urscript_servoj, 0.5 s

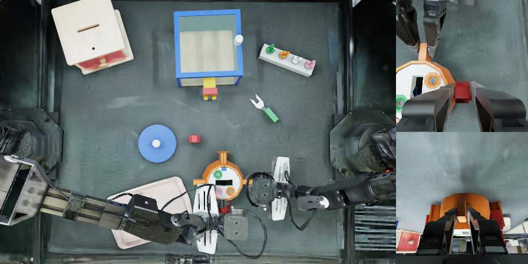R joints 29 -6 58 -86 22 114, -93 -144 46, 6 65 -76, -100 10 0, 12. L joints -21 26 0 24 32 -39, -159 -78 87, 1 -59 -81, -100 -2 0, 19. Camera 0 -2 870, 5 0 -100, 1 -100 0
servoj([0.5059, -0.0961, 1.0111, -1.5027, 0.3877, 1.9899]) # right
rq_move(205) # right
servoj([-0.3609, 0.4526, 0.0011, 0.4273, 0.5615, -0.6879]) # left
rq_move(177) # left

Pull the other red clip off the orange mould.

servoj([0.5059, -0.0951, 1.0101, -1.5027, 0.3877, 1.9912]) # right
rq_move(255) # right
servoj([-0.3605, 0.4213, -0.0349, 0.3879, 0.6227, -0.6406]) # left
rq_move(255) # left
